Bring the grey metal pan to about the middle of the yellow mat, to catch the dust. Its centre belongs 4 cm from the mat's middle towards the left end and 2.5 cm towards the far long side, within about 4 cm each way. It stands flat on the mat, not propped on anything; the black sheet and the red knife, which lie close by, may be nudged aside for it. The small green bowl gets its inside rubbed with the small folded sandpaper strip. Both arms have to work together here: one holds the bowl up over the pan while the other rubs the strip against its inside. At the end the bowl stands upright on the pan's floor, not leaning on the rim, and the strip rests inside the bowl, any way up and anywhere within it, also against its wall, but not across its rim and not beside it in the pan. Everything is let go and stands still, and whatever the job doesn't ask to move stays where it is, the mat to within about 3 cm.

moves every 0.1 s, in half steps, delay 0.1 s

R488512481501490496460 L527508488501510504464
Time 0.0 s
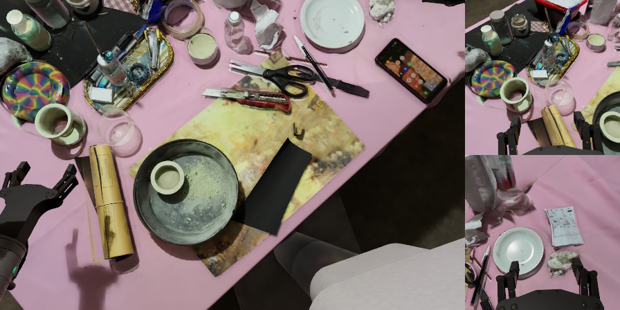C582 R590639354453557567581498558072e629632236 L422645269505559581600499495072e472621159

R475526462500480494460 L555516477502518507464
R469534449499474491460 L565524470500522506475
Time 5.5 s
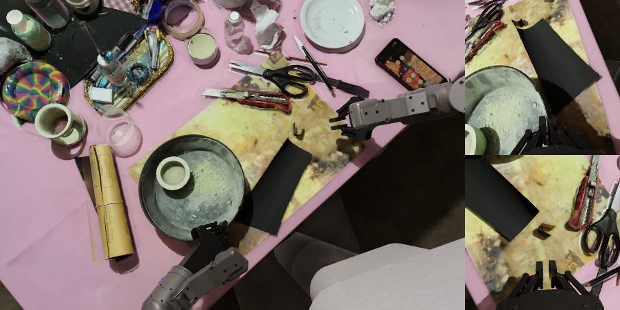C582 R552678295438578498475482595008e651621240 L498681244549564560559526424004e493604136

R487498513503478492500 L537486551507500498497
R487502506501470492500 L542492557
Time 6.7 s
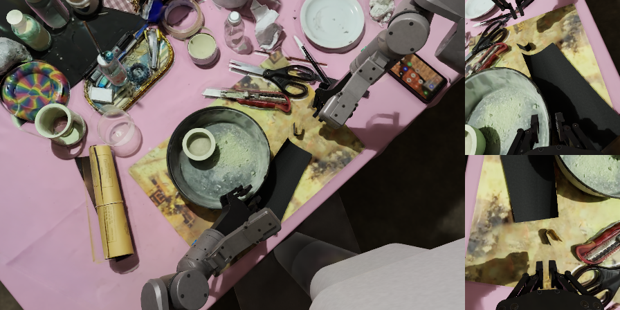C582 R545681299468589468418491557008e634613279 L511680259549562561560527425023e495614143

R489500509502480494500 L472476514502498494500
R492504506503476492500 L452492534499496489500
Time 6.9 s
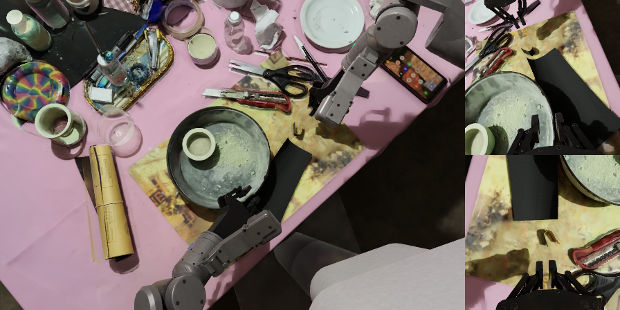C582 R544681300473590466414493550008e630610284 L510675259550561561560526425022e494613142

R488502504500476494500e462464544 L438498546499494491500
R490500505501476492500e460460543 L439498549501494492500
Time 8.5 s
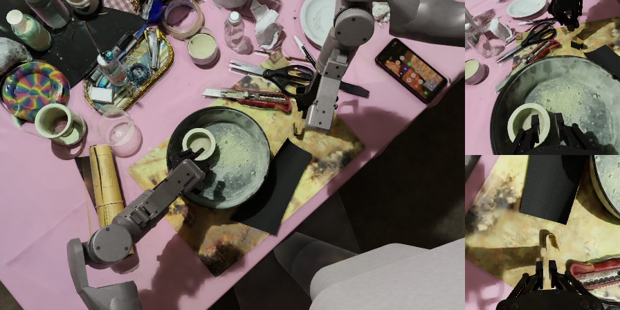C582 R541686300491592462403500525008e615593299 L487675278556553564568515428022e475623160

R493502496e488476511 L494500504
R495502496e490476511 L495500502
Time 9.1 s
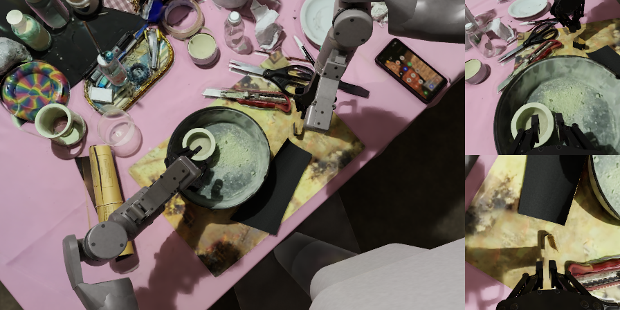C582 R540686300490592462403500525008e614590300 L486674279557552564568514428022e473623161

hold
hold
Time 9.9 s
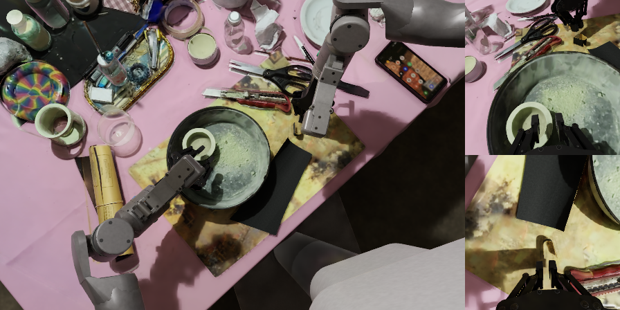C582 R539688298490592462403500525008e613591300 L487680280556553563568514428022e473624163

R499516485e488490504 L506530508
R499514489 L504526506
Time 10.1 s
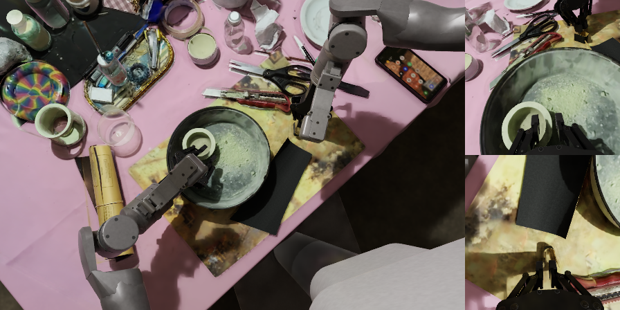C582 R539690296490592462403500525008e613591300 L488683281557553563568514428022e474625165

R501510492501498498492 L501514504502500501478
R501504496500498500491 L501502504502500501478
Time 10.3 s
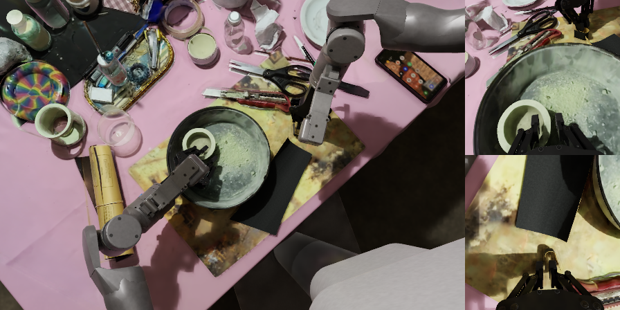C582 R539691295490592462403500525005e612590301 L488686281557553563568514428017e474626165

L501498504500500500489
L501498503500500500490
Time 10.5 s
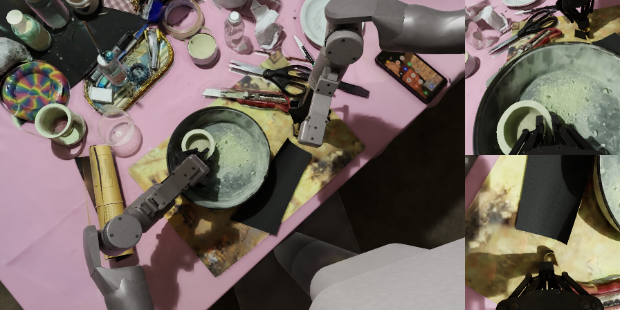C582 R538691294490592462403500524001e611590301 L488686281556553564568514428011e474626166

L501498503500500500490
hold
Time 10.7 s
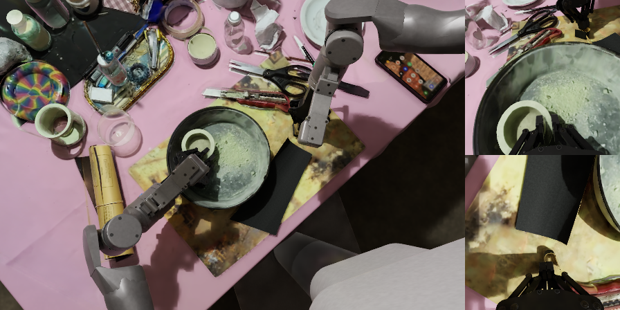C582 R539691294490592462403500524001e612590301 L488686281556553563568514428011e474626166

R502474501 L504480501500502500490
R500444500 L506464500500506500490
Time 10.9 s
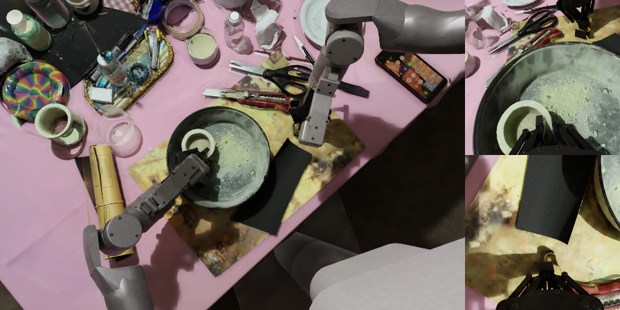C582 R539691294491592462403500524001e612590301 L488685281557553563568513428011e474626166

R490436503499516496500 L513456494502508501490
R487446502498530489500 L520458490502508501490
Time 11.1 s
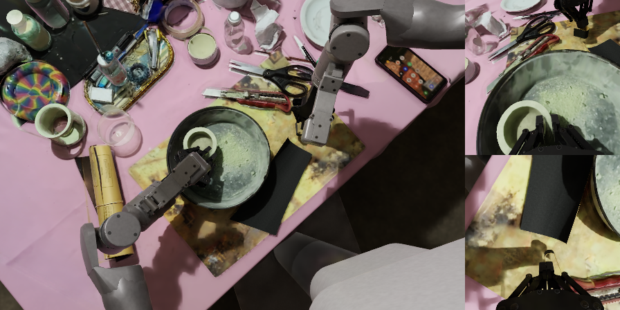C582 R539685294491592462404501527001e614588301 L490682281558553562566513426011e473625165

R470456494498532487500e483468511 L533458484500510500490
R452460492498530489500e466470512 L536460483500510500490
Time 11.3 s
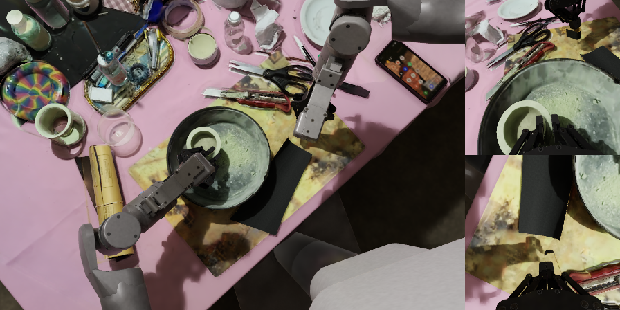C582 R537680294490592462408506538001e614585302 L492678280560553560564514424011e473624164

R444464489498528489500 L538462481502510501490
R443468487498532489500 L541464480502510501490e485480482
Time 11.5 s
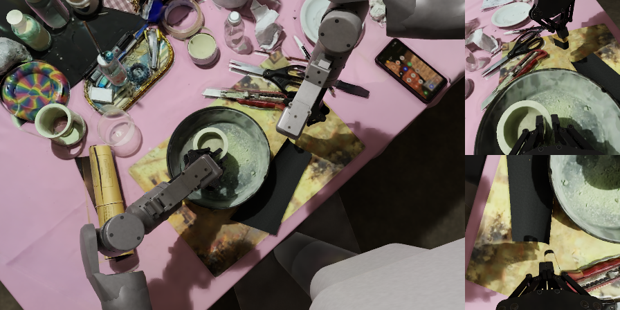C582 R532676292490592462413510548001e610583303 L496674278562552558561514422011e472623162

R438466485498532489500 L524478487e481482487
R438464485498532489500e448482503 L509494492
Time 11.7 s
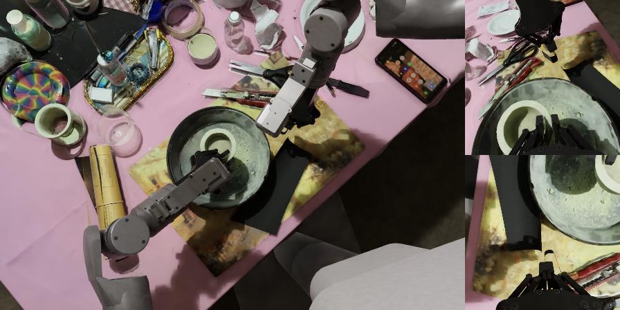C582 R527673291490592463420515558001e606582303 L500670277564552557559514421011e471622161

R437464487498532489500e446478503
R441468492500530487500
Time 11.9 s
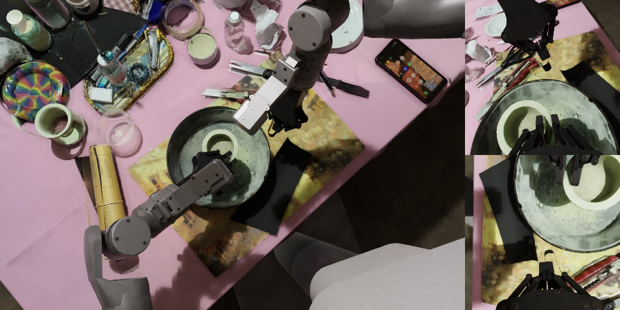C582 R520670289489592462429519568001e602581304 L500670276564552556558514420011e470621160

R444470489498528489500
R451472489497524490500
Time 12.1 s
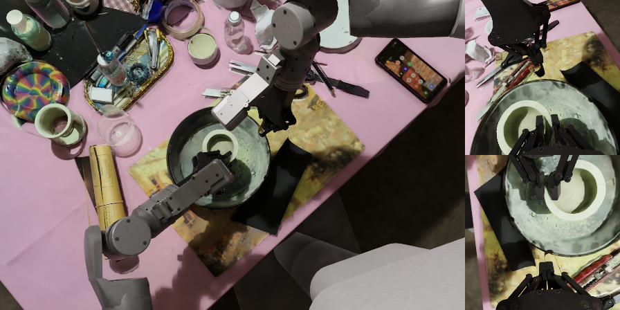C582 R515667288490592463438523575001e597580303 L500670276564552556558514420011e470621160

R461478491498520493500
R475486493499510497500
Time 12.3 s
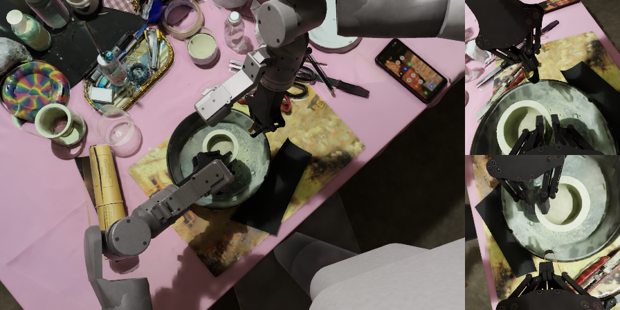C582 R511665287490592463445526579001e593580303 L500670276564552556558514420011e470621160

R479488495499508497500 Le489494501
R480488495499510496500e481484500 Le489494501
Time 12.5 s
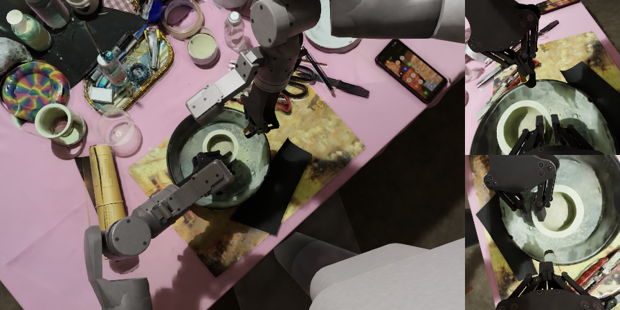C582 R509664287490592463448527581001e591579303 L500670276564552556558514420011e470621160

R479486495499510497500e481482500
R485490501501508496500
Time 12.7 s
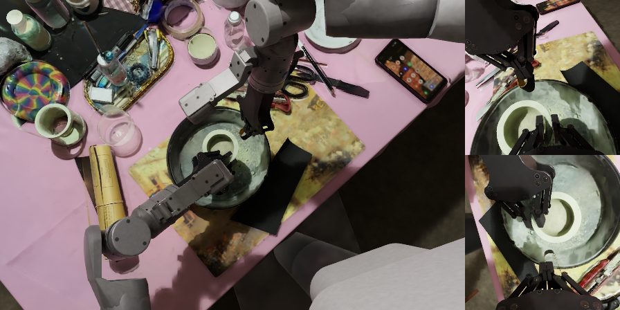C582 R506662286489592463452528583001e590578302 L500670276564552556558514420011e469620160

R487494500501506498500
R489494496501506498500
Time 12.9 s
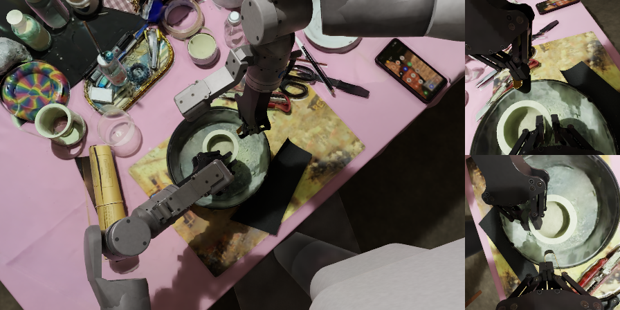C582 R505662286489592463454528584001e588577302 L500670276564552556558514420011e469620160

R489492496499506497500
R487492494498504499500
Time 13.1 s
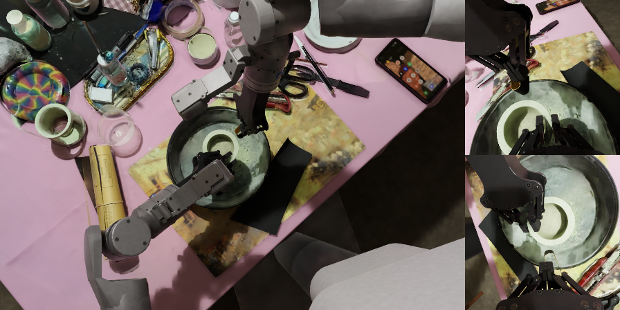C582 R504661286489593464456528585001e588577302 L500670276564552556558514420011e469620160

R489492496498506499500
R492494497e489484501
